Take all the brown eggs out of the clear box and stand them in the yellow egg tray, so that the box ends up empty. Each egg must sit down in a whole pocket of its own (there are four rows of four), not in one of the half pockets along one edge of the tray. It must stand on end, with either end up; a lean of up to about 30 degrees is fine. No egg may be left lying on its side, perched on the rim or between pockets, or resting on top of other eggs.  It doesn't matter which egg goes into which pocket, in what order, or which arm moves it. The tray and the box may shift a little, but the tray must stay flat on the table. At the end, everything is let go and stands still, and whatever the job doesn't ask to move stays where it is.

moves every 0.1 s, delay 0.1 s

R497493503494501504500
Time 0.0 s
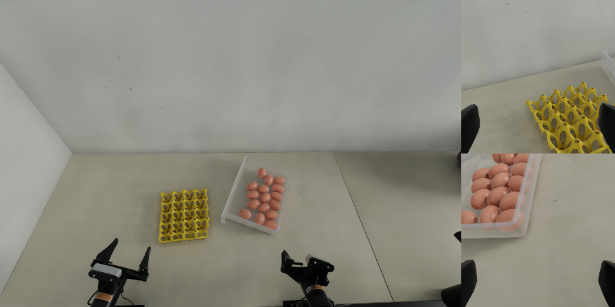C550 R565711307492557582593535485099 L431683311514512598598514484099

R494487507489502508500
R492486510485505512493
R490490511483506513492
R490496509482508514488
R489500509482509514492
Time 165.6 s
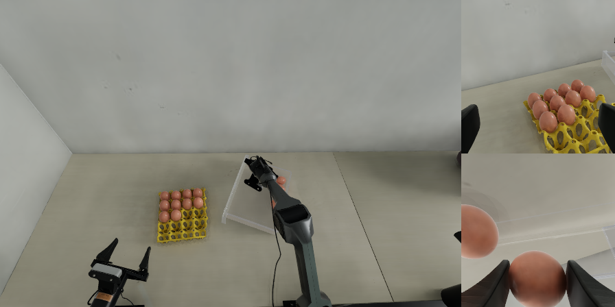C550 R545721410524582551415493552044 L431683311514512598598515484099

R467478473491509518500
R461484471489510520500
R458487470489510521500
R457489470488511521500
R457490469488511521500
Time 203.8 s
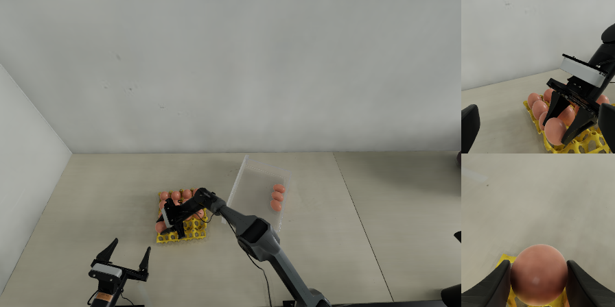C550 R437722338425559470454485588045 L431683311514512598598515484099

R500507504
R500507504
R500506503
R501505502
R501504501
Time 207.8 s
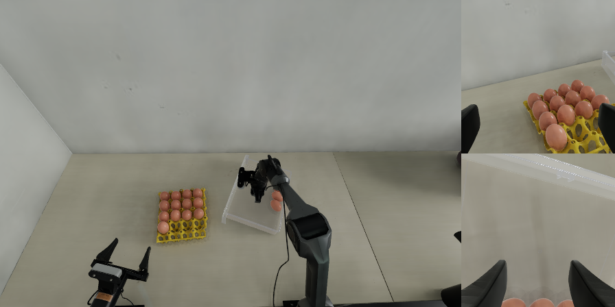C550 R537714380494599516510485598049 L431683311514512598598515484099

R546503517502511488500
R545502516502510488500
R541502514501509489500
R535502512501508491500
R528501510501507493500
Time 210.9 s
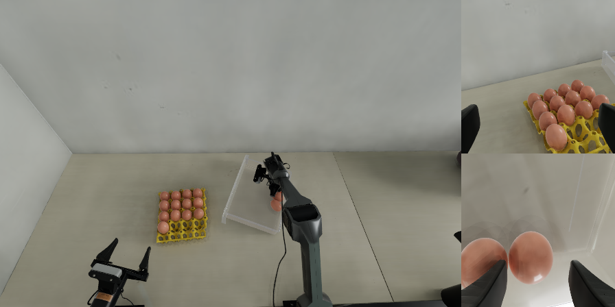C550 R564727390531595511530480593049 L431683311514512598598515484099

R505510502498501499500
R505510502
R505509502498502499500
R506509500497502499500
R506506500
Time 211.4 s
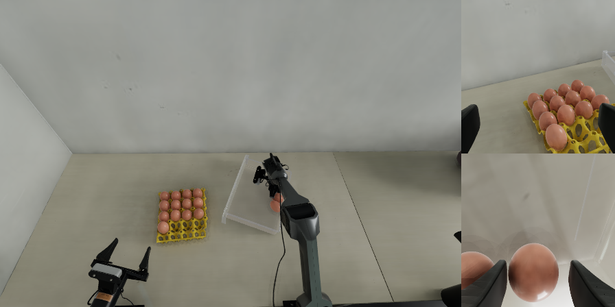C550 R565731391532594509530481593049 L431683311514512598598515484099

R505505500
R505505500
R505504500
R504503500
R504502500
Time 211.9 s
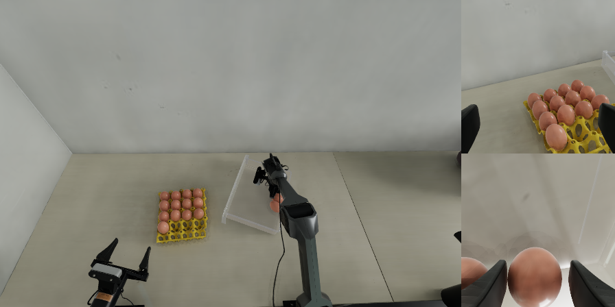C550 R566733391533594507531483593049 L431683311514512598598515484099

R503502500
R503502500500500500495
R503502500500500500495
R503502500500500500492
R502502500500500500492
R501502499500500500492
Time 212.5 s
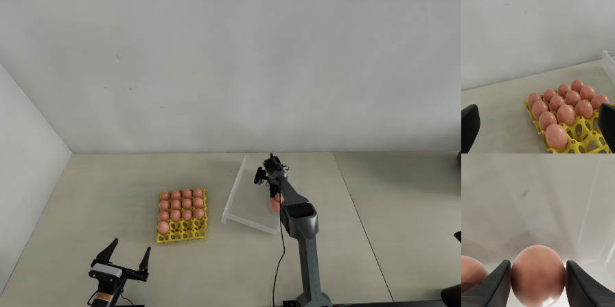C550 R566733391533594507532483593042 L431683311514512598598515484099

R501501499500500500492
R501501499500500500495
R501501499499500500506
hold
R499492498502499501500
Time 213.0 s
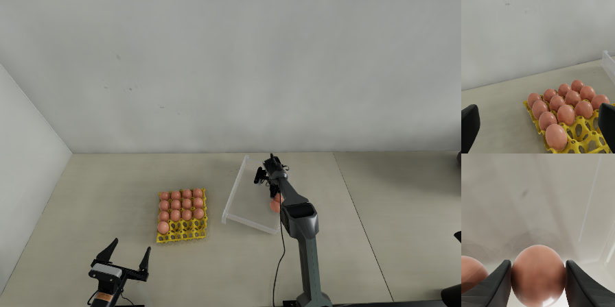C550 R566733391533594507531482593042 L431683311514512598598515484099

R496483498504498501500
R493472496506498502500
R491460498509497502500
R475454493511500502500
R460453489513503501500
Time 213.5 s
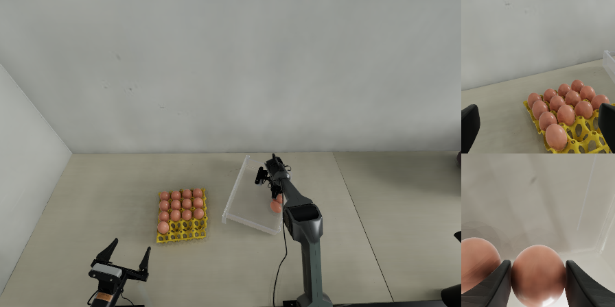C550 R566727388531594511531479593042 L431683311514512598598515484099

R451463486513507500500
R449473486512509500500
R454480486511510499500
R457483485512511500500
R458483484513511500500
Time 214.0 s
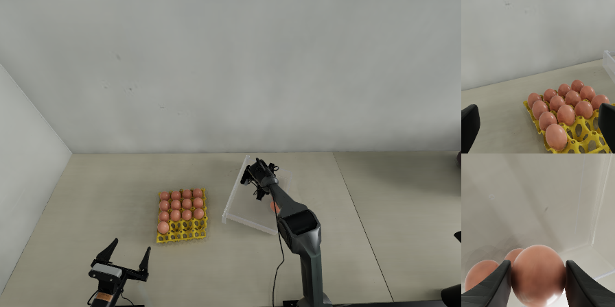C550 R549716382534592522538466586042 L431683311514512598598515484099

R459484483513511500500
R459484483514510501500
R457485483514509502500
R458486483514509503500
R458486483515508505500
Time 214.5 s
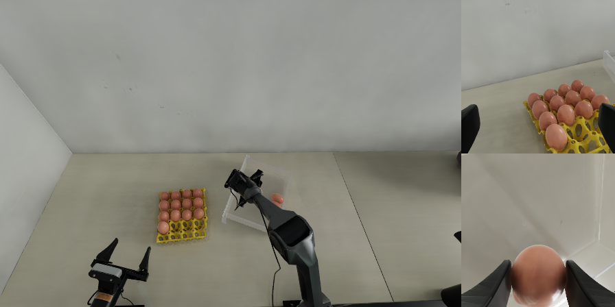C550 R532713375537587533550451571042 L431683311514512598598515484099

R458486482516507506500
R458486483517506507500
R456487484517505509500
R455487484517505511500
R455488485516504511500
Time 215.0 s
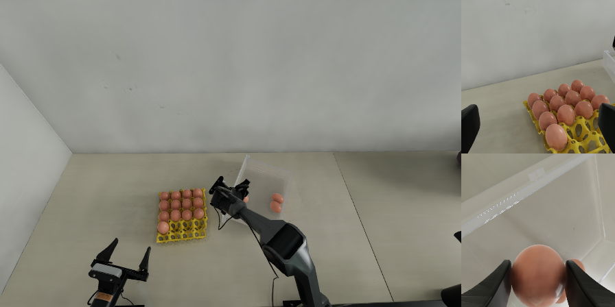C550 R518712367535582545559443557042 L431683311514512598598515484099

R454488485516503512500
R454489484515503513500
R454489484515502514500
R454489484514502515500
R454490483513501516500
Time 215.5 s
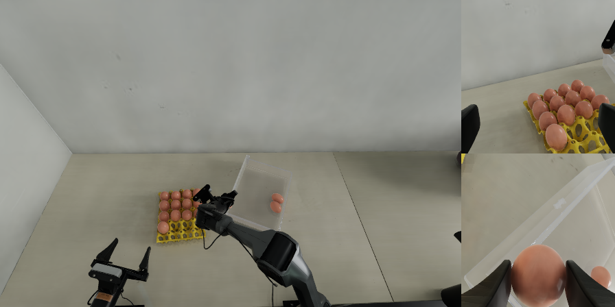C550 R500710359525576560571444542042 L431683311514512598598515484099

R454491483512501516500
R454493483511501516500
R454494482510500516500
R454494483509500516500
R452493483509499517500
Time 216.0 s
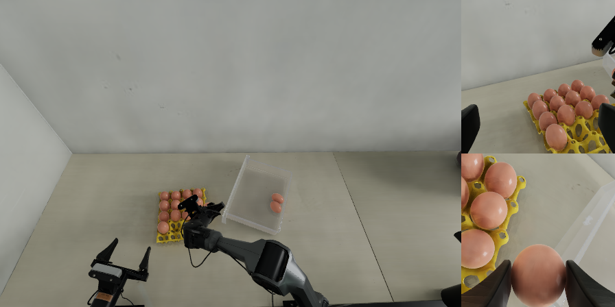C550 R485710353512572568581453535042 L431683311514512598598515484099

R451493483508499518500
R451493483507499519500
R453494483506499519500
R457495484505498518500
R462495486504498516500
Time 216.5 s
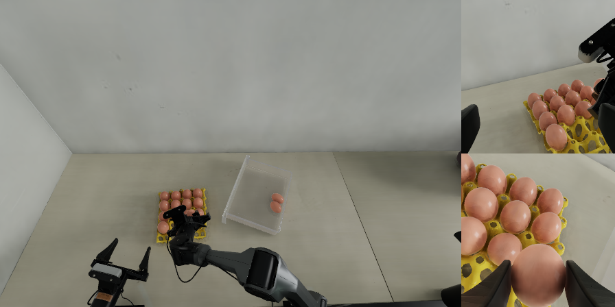C550 R469711346497567574590469532042 L431683311514512598598515484099

R467494488504498514500
R476493492503499510500
R479493493502498510500
R481494493502498510500
R481494493502498511500
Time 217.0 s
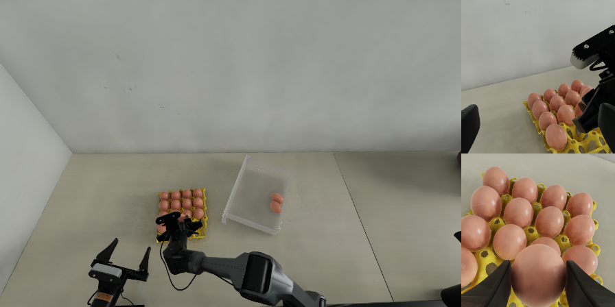C550 R459712342485564576593483532042 L431683311514512598598515484099

R484496493502498509500
R485497493501498508500
R488497494501498506500
R489498494501498507500
R489500494501497509500
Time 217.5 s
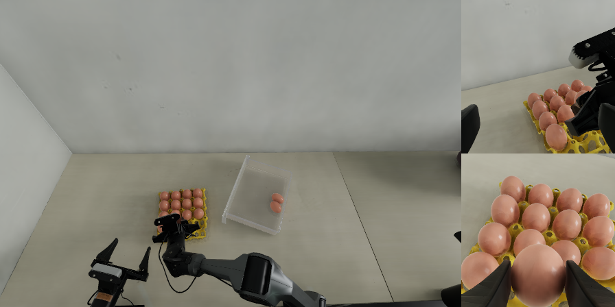C550 R456712341479562576594492533042 L431683311514512598598515484099

R490499494501497508500
R491496495501498506500
R493492496501499503500
R494491497
R495491497
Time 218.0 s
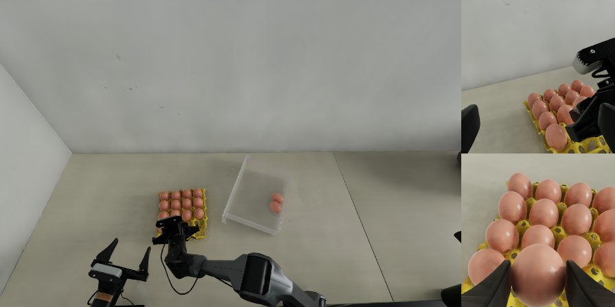C550 R454715340474561575594498534042 L431683311514512598598515484099

R495491497
R495491498
R497492499
R499494500
R500497501
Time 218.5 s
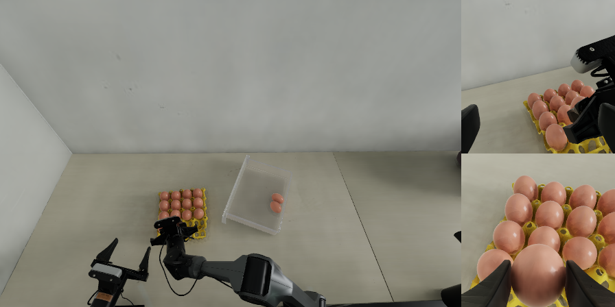C550 R453713339473560575594499535042 L431683311514512598598515484099

R501498501
hold
hold
hold
hold
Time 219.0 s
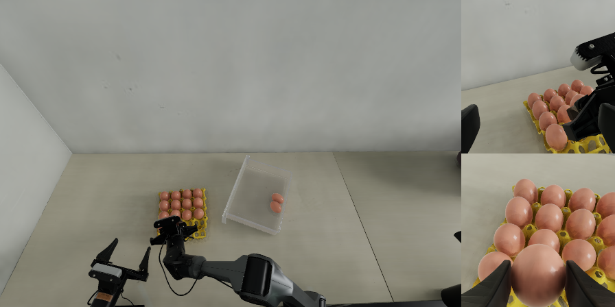C550 R453713340473559576594498535042 L431683311514512598598515484099

R500511505502503501500
R500520511505506502500
R499527513506508502500
R500531512505507501500
R500527508503504501500
R500521504
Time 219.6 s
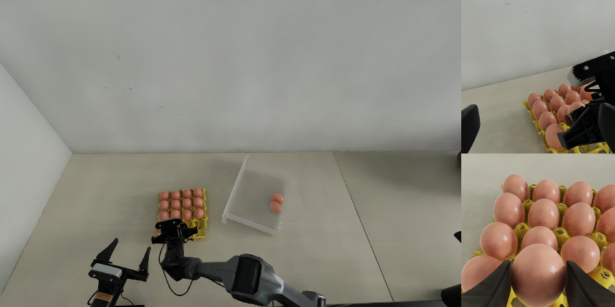C550 R453720343478555580596498528042 L431683311514512598598515484099

R499515502
R500512501
R501511501
R501510501
R501509501500500499514
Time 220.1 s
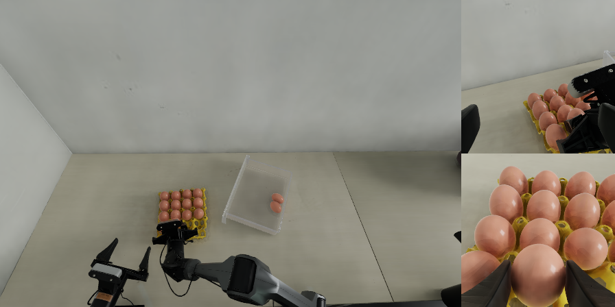C550 R452724343478554581596499527042 L431683311514512598598515484099

R501508501500500499506
R501507501
R501507500
R501507500
R501506500
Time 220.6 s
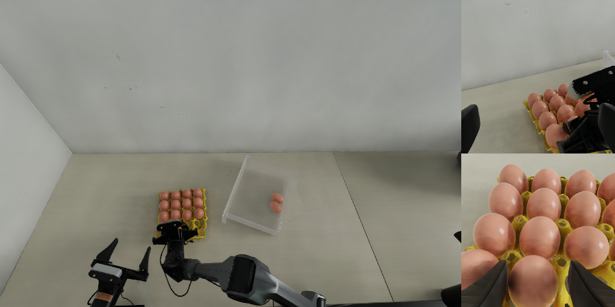C550 R452724343478554581596499527048 L431683311514512598598515484099

R501504500
R501498499
R501492498
R506482497500501498500
R511472497500502497500
R527465499500504492500
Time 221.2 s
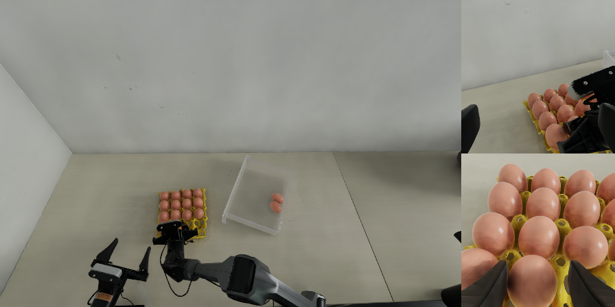C550 R453723343479554582596498527048 L431683311514512598598515484099

R542463501500506488500
R549472503498508485500
R550481505497508484500
R547488506497508485500
R548492506496508485500
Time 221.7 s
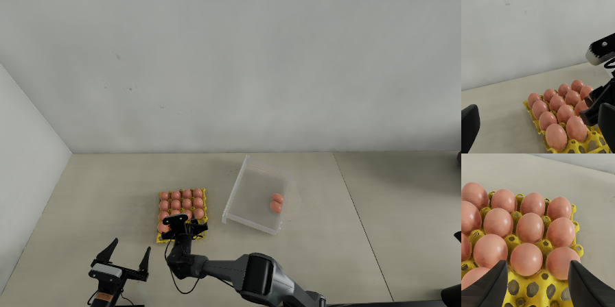C550 R467711344493556583597483520048 L431683311514512598598515484099

R548493506495508485500
R546493506494507485500
R547494506493507485500
R548495506492506486500
R546496505492506487500
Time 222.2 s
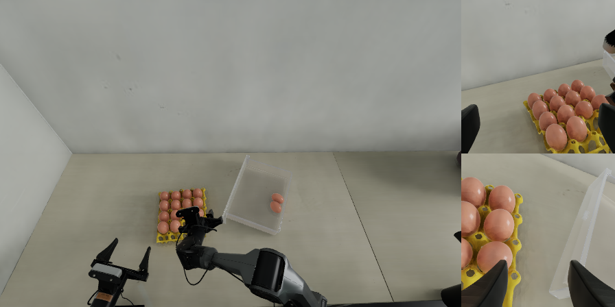C550 R487708348515560578592462512048 L431683311514512598598515484099

R546497506491505488500
R547497506489504488500
R547498505488503488500
R548499505487503489500
R548500505487502490500
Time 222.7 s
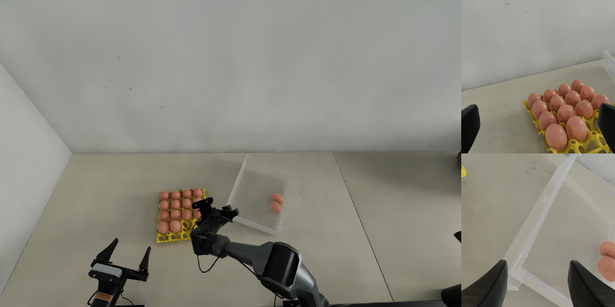C550 R503707351528565570585450513048 L431683311514512598598515484099

R547500505486502490500
R546501505485502491500
R545502505484501492500
R543503503485501492500
R543504503484501493500
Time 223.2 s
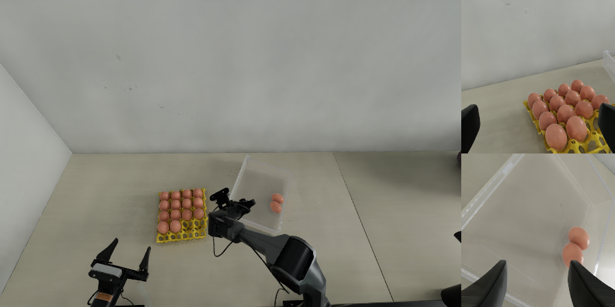C550 R521707355540572556578441520048 L431683311514512598598515484099

R543504504483500494500
R540504503484500495500
R540505504484498498500
R539507505484496500500
R538507506484495502500
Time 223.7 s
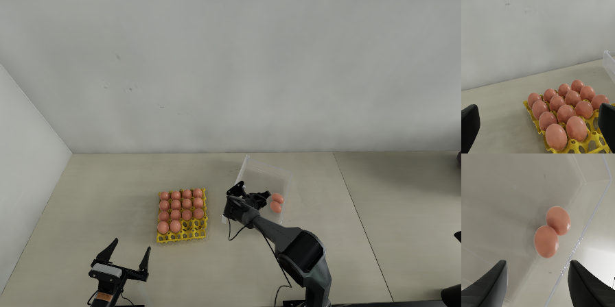C550 R539709358547579540573440533048 L431683311514512598598515484099

R533510506484492504500
R527511505486491506500
R521510505488491507500
R511506503492494506500
R506506503494493507500
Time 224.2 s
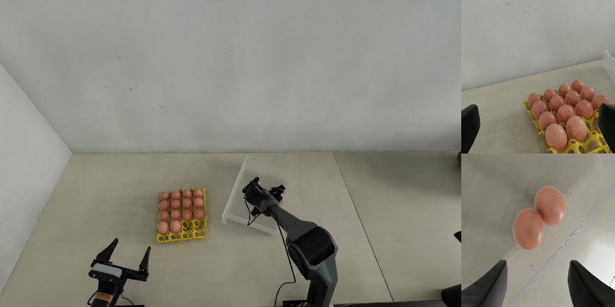C550 R553712360543587525571450550048 L431683311514512598598515484099

R504507504495492508500
R504507506496491509500
R504506505497492508500
R503505503498494507500
R501505503498492508500
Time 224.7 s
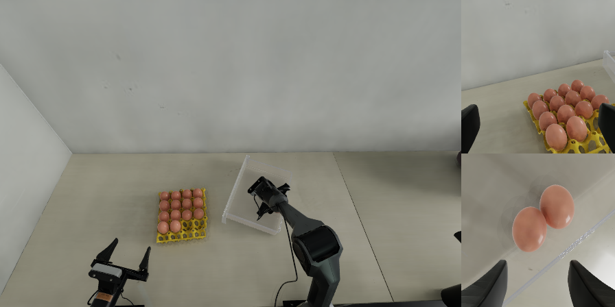C550 R557716361535592521569460561048 L431683311514512598598515484099

R500506503499490510500
R499506504499487511500
R498504504501490509500
R496501503502494506500
R496498503502498504500
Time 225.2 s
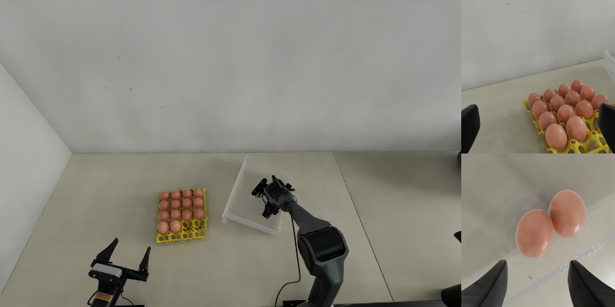C550 R558719362523595520564470571048 L431683311514512598598515484099

R496497503502499503500
R497497503502499503500
R497497503502500503500
R497497503502500502500
R498498501
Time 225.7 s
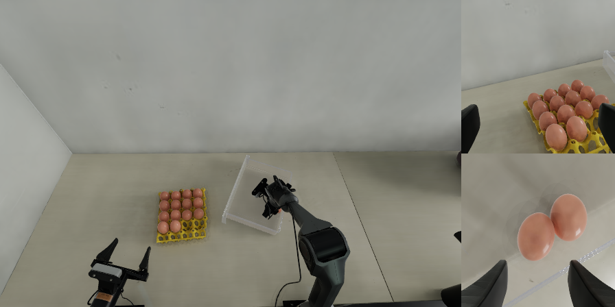C550 R557719362521596521565471570048 L431683311514512598598515484099

hold
hold
hold
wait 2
R502514500501505501500
R504524501502508502500
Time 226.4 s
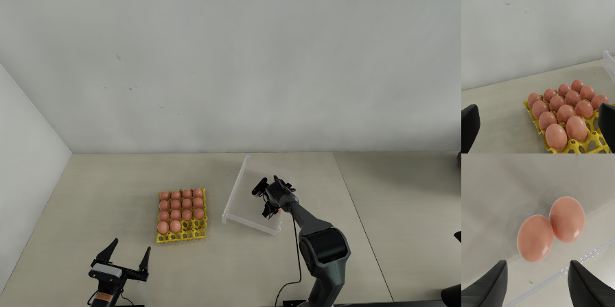C550 R557718362520596522565470570048 L431683311514512598598515484099

R504524502502508502500
R506525502501508502500
R506522503501507501500
R505519502501505500500
R505517503
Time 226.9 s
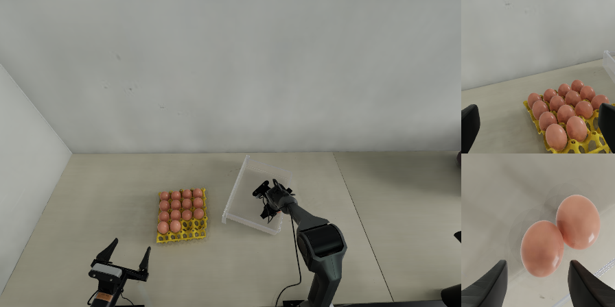C550 R558727363519596523573471562048 L431683311514512598598515484099

R505515503
R505513503
R504512502
R503512502
R502511502
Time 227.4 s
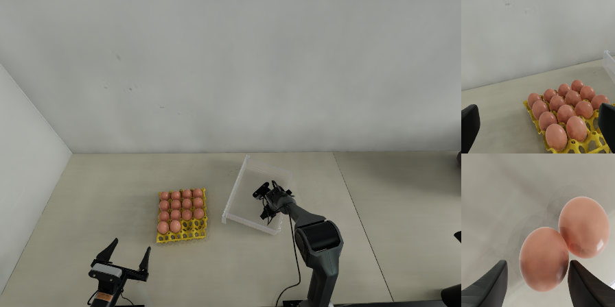C550 R558731364519595523573471561048 L431683311514512598598515484099

R502510502
R502510502
R502508502
R502505502
R502504502
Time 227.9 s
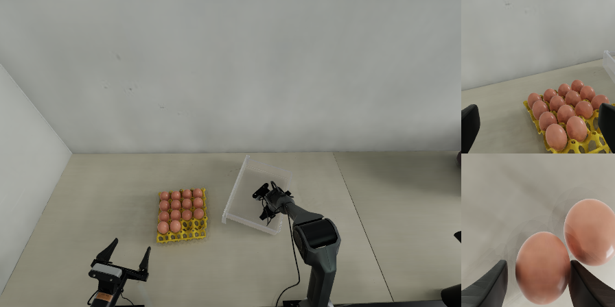C550 R559733364519596522574471561048 L431683311514512598598515484099

R502503502
R502503502500500499495
R502503502500500499495
R502502502500501500492
R501501501500501500492
R501501501500500500492
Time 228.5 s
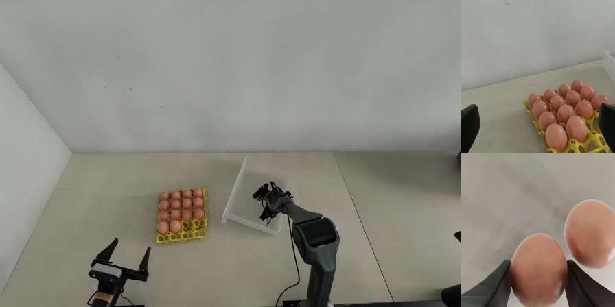C550 R559734364520595522573471561041 L431683311514512598598515484099

R500500500500500500495
R500500500500500500495
R496497501500496500506
R491494502500493500500
R484493503500488500500
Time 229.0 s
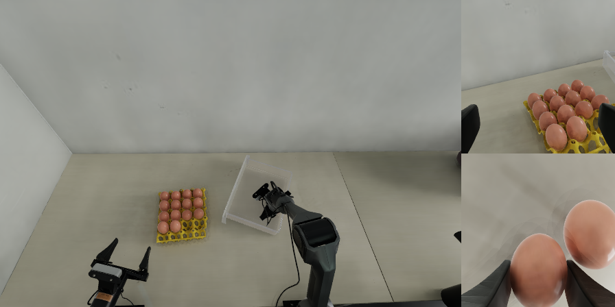C550 R559734365520595523573470562041 L431683311514512598598515484099

R478492504500484500500
R473492505500481501500
R470492506501478501500
R467492507501477501500
R466493507502476501500
